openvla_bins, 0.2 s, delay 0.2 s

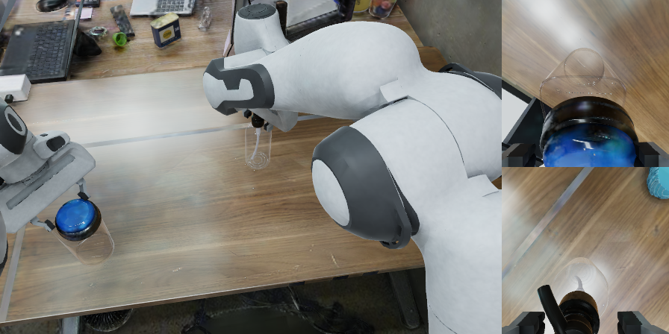R 16 -112 949, 2 59 81, 75 53 -41, 53. L -364 84 797, 39 75 54, 60 -65 48, 72. Camera 880, 0 -58 -82

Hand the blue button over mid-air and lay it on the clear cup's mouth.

128 128 128 129 128 128 178 127 129 131 128 128 128 218
